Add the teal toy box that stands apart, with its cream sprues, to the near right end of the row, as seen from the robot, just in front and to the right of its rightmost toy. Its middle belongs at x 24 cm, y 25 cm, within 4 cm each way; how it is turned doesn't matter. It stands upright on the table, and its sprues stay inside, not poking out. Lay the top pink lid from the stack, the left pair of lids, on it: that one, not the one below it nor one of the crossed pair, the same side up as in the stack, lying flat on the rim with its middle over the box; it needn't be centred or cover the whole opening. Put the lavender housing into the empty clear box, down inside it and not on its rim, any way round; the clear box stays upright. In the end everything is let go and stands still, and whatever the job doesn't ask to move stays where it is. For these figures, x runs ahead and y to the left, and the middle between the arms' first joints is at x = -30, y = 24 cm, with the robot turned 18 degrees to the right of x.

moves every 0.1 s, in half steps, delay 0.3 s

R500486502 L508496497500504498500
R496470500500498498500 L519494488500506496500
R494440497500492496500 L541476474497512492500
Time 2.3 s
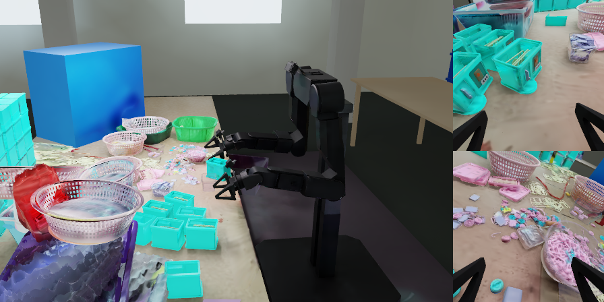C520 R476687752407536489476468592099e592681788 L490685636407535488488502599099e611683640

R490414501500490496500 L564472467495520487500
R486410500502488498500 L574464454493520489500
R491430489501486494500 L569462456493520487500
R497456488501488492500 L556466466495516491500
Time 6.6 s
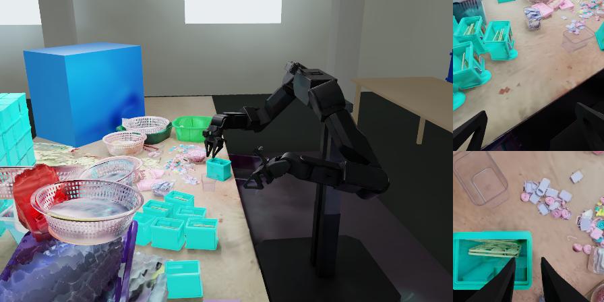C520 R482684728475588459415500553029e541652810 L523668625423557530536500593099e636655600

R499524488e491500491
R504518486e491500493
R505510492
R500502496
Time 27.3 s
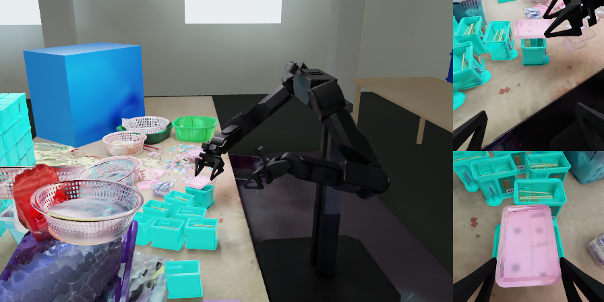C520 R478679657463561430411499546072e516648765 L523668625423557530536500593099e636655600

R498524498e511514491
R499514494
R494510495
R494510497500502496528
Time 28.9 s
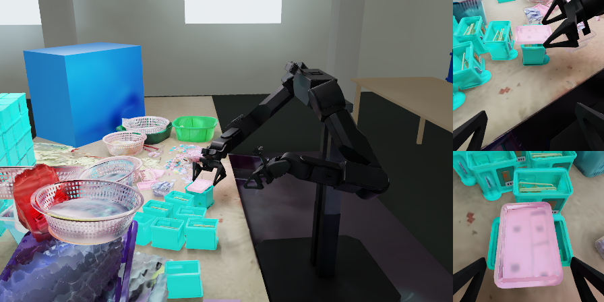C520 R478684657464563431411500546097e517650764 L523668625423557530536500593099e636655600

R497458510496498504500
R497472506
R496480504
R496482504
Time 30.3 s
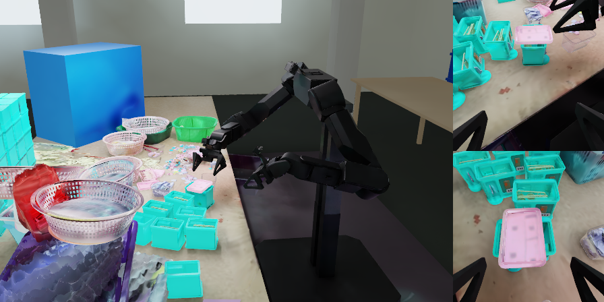C520 R478675662464562431411500546096e516647771 L523668625423557530536500593099e636655600

R516516570508524483492
R522518569508522483495
R519510546505516489500
R517508548505516489494
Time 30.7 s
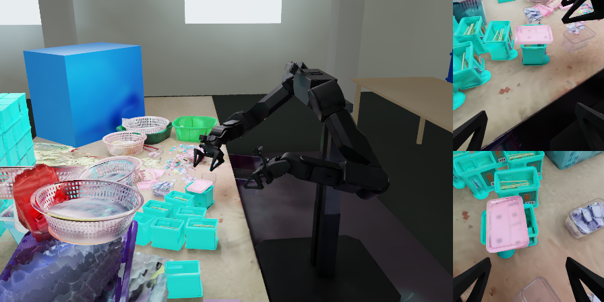C520 R476675673459568440419503558085e518648775 L523668625423557530536500593099e636655600

R515512560508520485494
R512512554507516489500
R512512556507518489495e522516523
R513512560510522487495e522516521
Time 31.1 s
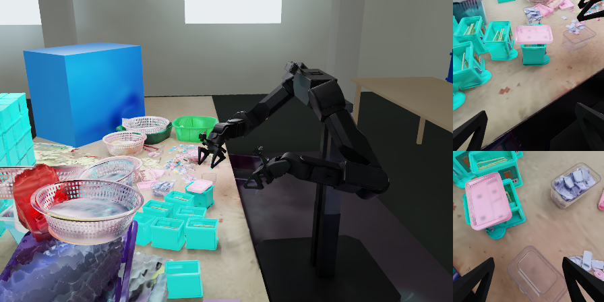C520 R479676684459576450429508570076e521649781 L523668625423557530536500593099e636655600

R513512550505518489500
R510512553507518489494
R511510564510524487494
R510510553509518491500
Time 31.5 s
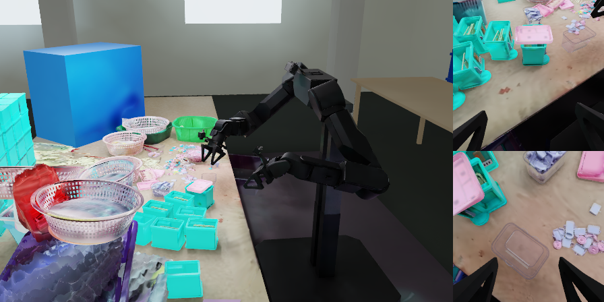C520 R480678698460583461442510581070e524650787 L523668625423557530536500593099e636655600

R512514554507518489495
R513514562510522485495e497476530
R508512555509518489500e492470531
R510510557511516489494
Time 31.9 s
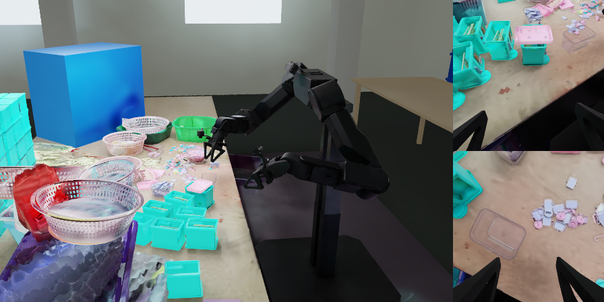C520 R482679708463588471455510589063e525649792 L523668625423557530536500593099e636655600

R514510558510520487494
R513514548509514489500e491466525
R508514555511516489495e487456529
R509506565513520487495
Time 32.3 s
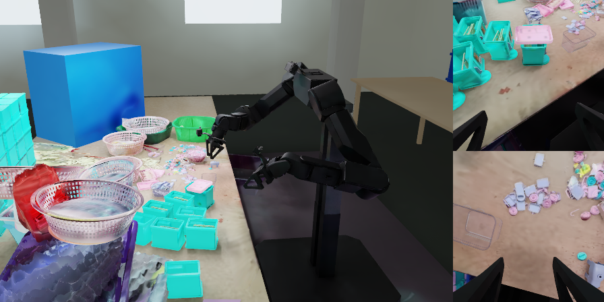C520 R483680721468593481471509595054e525645797 L523668625423557530536500593099e636655600

R510508551509516489500
R512520552509512489500
R514524556510514487500e499466528
R512526558509516489500e497462528
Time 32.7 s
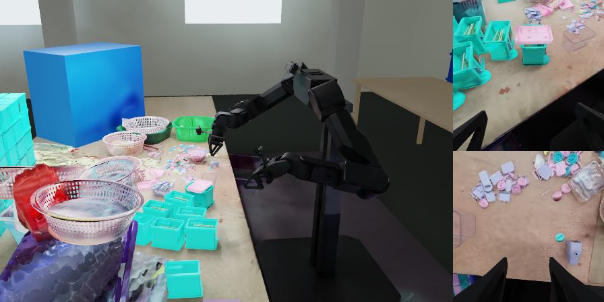C520 R484681733474596491487506599048e524638803 L523668625423557530536500593099e636655600

R502520553510508497500
R508526533505502494500
R511530529503502494500
R513532530503504494500e508490517
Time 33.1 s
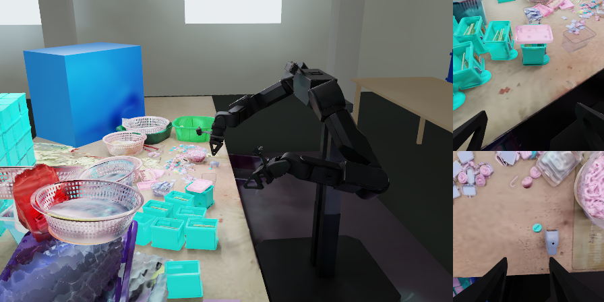C520 R485684743480598498497502600048e524633808 L523668625423557530536500593099e636655600

R507526525502506496500e503484512
R499514524506502501500
R502514514
R504520515
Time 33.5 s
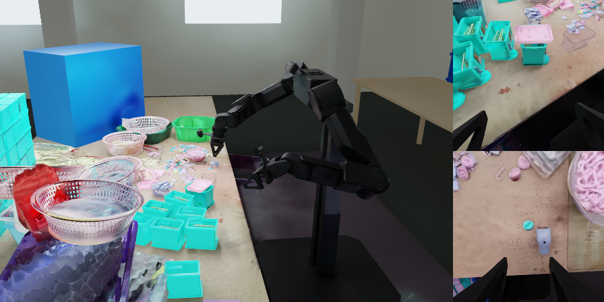C520 R487687748483598498499502600048e526632812 L523668625423557530536500593099e636655600

R504522517
R510526517e503496506
R508522515e501494506
R502514516
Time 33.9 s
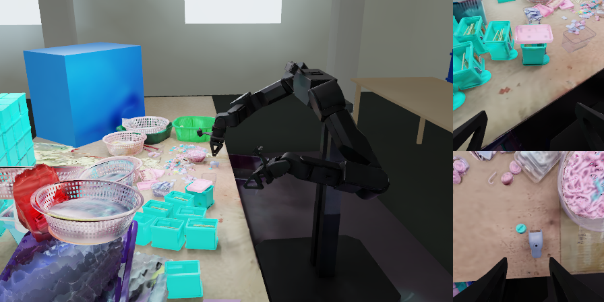C520 R486688750481598499498501600048e527630813 L523668625423557530536500593099e636655600

R499508506
R502510504
R501510506
R502510504
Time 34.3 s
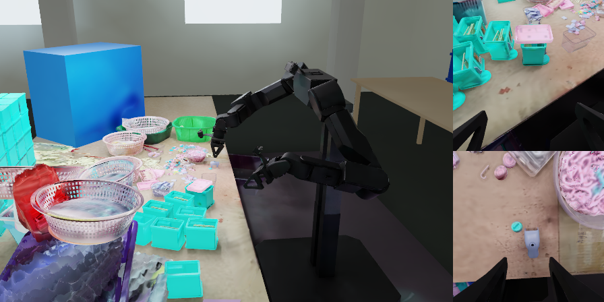C520 R487690752482598498499502600048e528630815 L523668625423557530536500593099e636655600

R502508504
R500506504
R498504502
hold
hold
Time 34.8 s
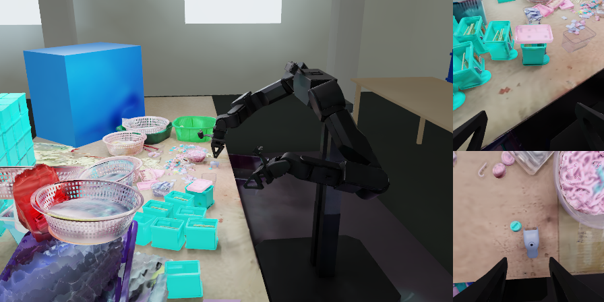C520 R488691752483598499499501600048e528630815 L523668625423557530536500593099e636655600

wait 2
R500506500
R498510502500498500500
R496522502500494498500
R494530503500492498500
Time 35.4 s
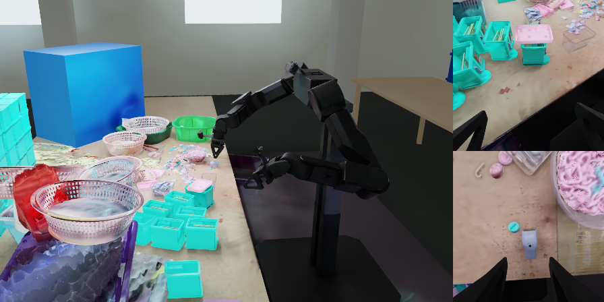C520 R487691753482598499499500600048e528630815 L523668625423557530536500593099e636655600

R499540506500496496500
R503544506500496496500
R504538502
R504534500
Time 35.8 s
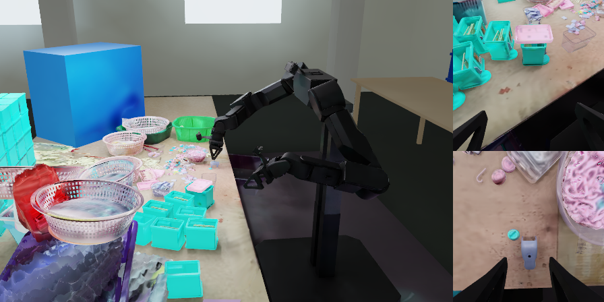C520 R485694753481598499494500600048e528631815 L523668625423557530536500593099e636655600

R505528494
R507526491
R507518493
R507514493
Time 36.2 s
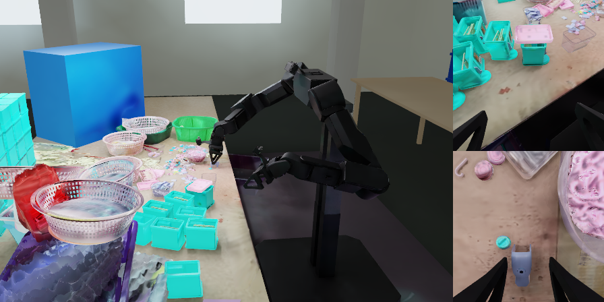C520 R484701755481598500492498600048e529633815 L523668625423557530536500593099e636655600

R507508493
R507506491
R507504491496500498460
R505504491496500498460
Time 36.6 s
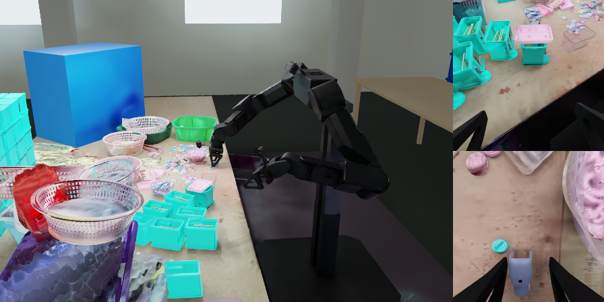C520 R485703755482598501492498600048e530634814 L523668625423557530536500593099e636655600

R505504491498500498476
R505504492498500498486
R505502492498500498486
R504502496498500498486
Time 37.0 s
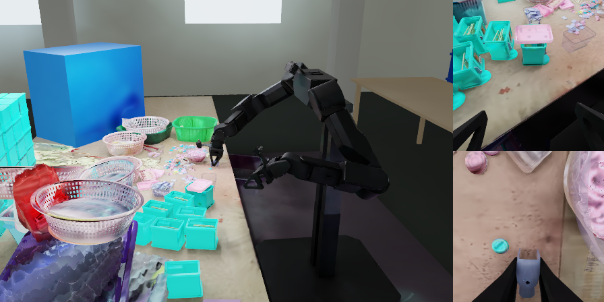C520 R485704755482598500492498600023e530635814 L523668625423557530536500593099e636655600

R502494496
R502486498
R500462498
R498440498
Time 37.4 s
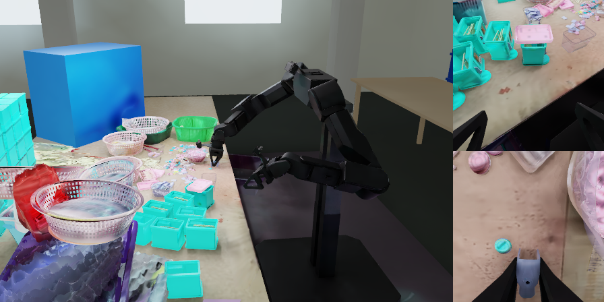C520 R485704754482598499492499600023e530635814 L523668625423557530536500593099e636655600

R492422495499496506490
R490420501499498506490
R497444506
R498462504501496506490
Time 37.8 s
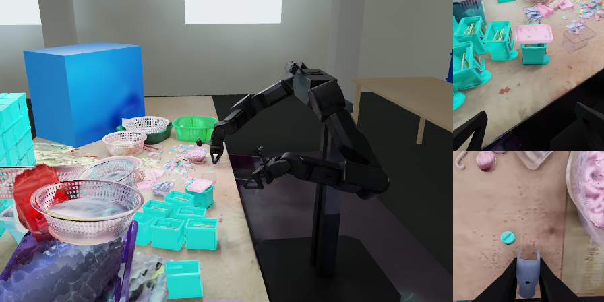C520 R486698753485599499494500600023e529633814 L523668625423557530536500593099e636655600

R502478504
R499484508
R497486510
R497486508
